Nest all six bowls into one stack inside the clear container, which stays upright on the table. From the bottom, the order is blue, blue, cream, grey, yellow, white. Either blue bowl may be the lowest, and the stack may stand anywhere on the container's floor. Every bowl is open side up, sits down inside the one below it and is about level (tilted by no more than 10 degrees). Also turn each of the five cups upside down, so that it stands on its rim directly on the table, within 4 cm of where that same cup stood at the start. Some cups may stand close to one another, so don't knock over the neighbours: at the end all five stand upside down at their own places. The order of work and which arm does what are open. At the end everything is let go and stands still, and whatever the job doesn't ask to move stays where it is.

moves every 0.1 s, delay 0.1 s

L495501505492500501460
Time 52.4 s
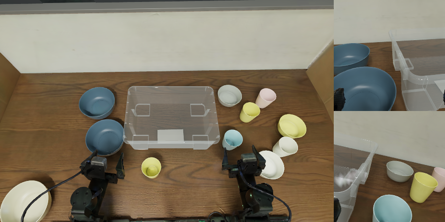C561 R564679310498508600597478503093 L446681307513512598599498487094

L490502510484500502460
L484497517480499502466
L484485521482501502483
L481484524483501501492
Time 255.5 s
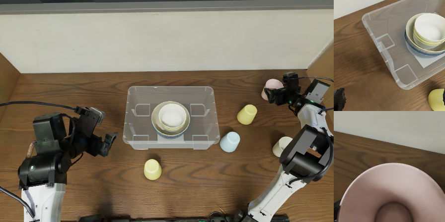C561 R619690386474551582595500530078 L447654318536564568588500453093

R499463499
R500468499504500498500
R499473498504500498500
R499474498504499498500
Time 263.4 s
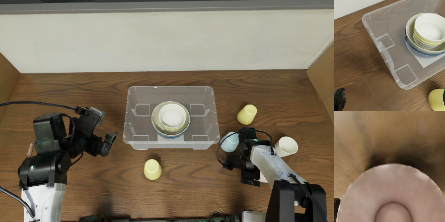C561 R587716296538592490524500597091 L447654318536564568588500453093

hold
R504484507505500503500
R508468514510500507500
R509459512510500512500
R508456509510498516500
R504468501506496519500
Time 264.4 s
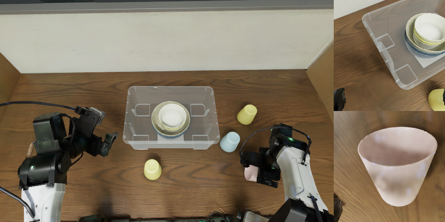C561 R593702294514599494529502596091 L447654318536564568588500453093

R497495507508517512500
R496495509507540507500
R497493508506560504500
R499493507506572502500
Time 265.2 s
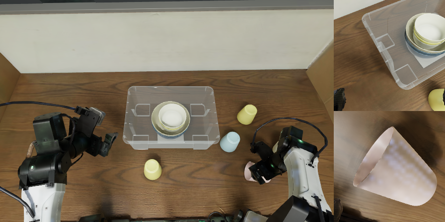C561 R592703293502600496593499537091 L447654318536564568588500453093

R501493507505582500500
R501493507505582500500
R501493507505582500500
R501493507505582500500
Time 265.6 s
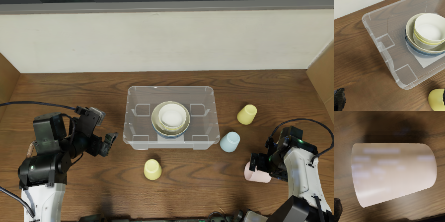C561 R592703293502600496592497460091 L447654318536564568588500453093

R501493507505582500500
R501493507505582500500
R502493507505582500500
R502493507505582500500
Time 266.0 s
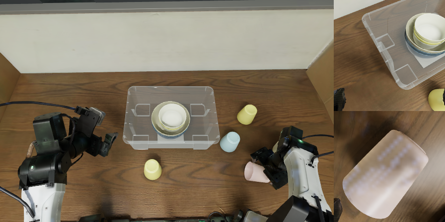C561 R591703293501600496536496407091 L447654318536564568588500453093

R502493507504559500500
R502493507504537500500
R503493508504519500500
R503493507503510500500
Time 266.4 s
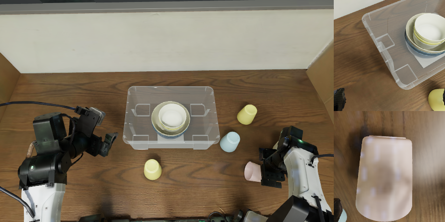C561 R591703293500600497482497402091 L447654318536564568588500453093

R503493507503505500500
R503493507503503500500
R502495505503502501500
R501497502
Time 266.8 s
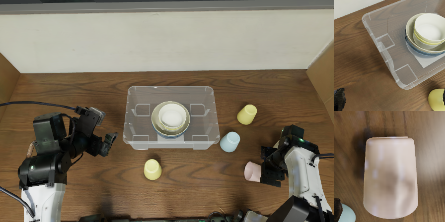C561 R591701294500600499477499403091 L447654318536564568588500453093

R501498501
hold
hold
hold
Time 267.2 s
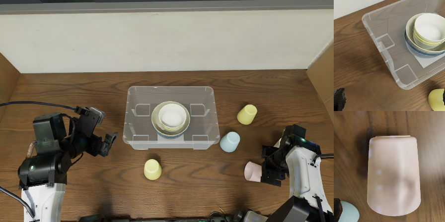C561 R591701295499600500475500403091 L447654318536564568588500453093

hold
R507506499501498507500
R513512498503497514500
R514517497505495520500
R510517500508492523500
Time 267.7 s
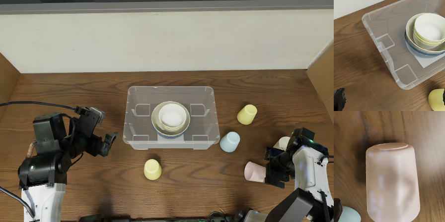C561 R595703293491600500472497404091 L447654318536564568588500453093

R505515503510492523500
R500515505511492524500
R497514506511493524500
R498515506512494524500
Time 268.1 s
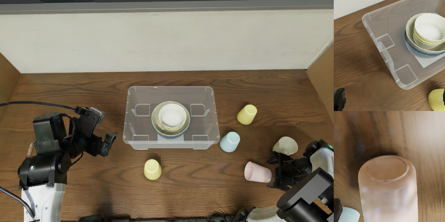C561 R599709292466594504474495404091 L447654318536564568588500453093

R498514506512495523500
R499514505512496523500
R498512506512496519500
R499510506511497516500
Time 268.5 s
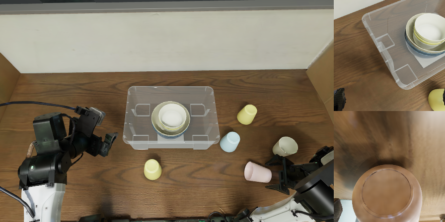C561 R599715292442581509476494403091 L447654318536564568588500453093

R498504505509497509500
R498502505507498505500
R497500504505498502495
R497500502503499502495
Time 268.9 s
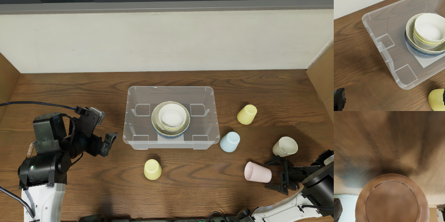C561 R600716293435574513478498402090 L447654318536564568588500453093

R496501501502499502492
R496501501502499502492
R497501501501499501492
R497501500500500501492
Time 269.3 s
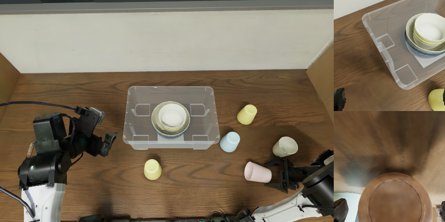C561 R600716293434574514479500402079 L447654318536564568588500453093

R497500499500500501492
R498501499500500501492
R498501499500500501492
R498501499499500501492
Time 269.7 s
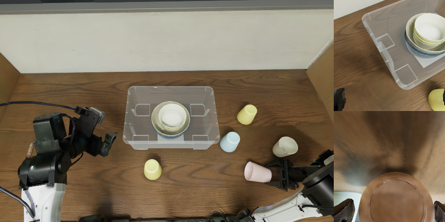C561 R599716294434573515479500402067 L447654318536564568588500453093

R498500499499500500492
R498500499499500500492
R498500499499500500495
R498500499499500500495
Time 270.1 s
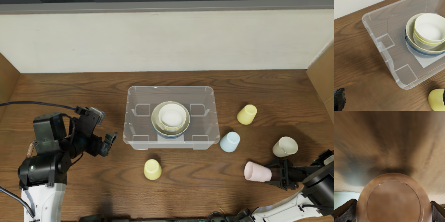C561 R599716294433573515479500402061 L447654318536564568588500453093

R504488502501500497506
R510477505503500493500
R506472503502500496500
R503471501501500498500
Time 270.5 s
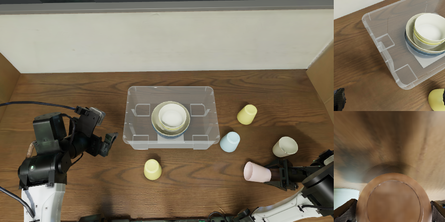C561 R598714293432572514479499402061 L447654318536564568588500453093

R503480501
R505489503502500497500
R508492505503500495500
R508492505503500495500
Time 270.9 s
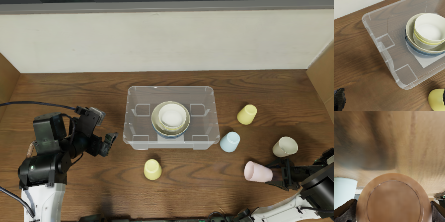C561 R597710292430570512479496402061 L447654318536564568588500453093

R508491505503500495500
R508492505503500495500
R507493504502500495500
R504495503501500497500
R502498501
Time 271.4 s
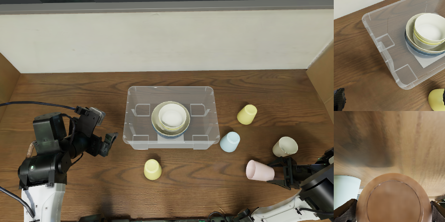C561 R598708293433573514479499402061 L447654318536564568588500453093

hold
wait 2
R505487509501496492500
R509473518503493485500
R513464526504490479500
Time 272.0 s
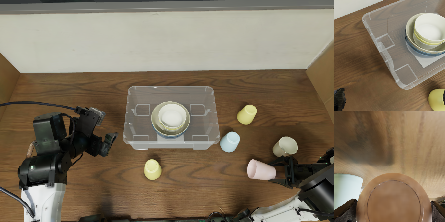C561 R600706294436575514480502402061 L447654318536564568588500453093

R513464527504490478500
R513468525502490479500
R513470524500491479500
R513472525500491478500
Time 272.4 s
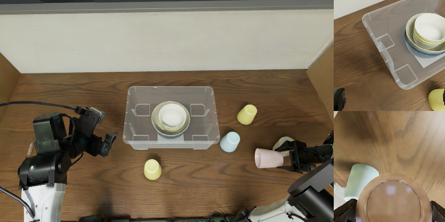C561 R604693305454588514494513401061 L447654318536564568588500453093

R514472526500491478500
R515474528501491478500
R517476532502490477500
R517482534502490478500
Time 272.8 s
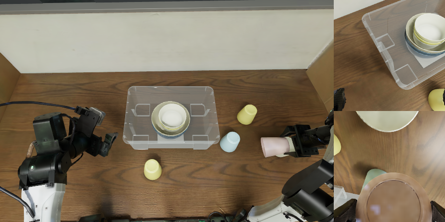C561 R608682315474595515508517402061 L447654318536564568588500453093

R518488537501491479500
R517498531500493484500
R517506533499494486500
R517510536498493486500
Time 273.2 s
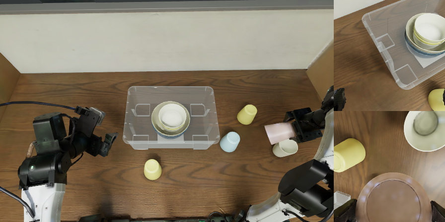C561 R611674326492598520522521405061 L447654318536564568588500453093

R516510540499493485500
R514511542500492485500
R515512542500492484500
R514513540500492485500
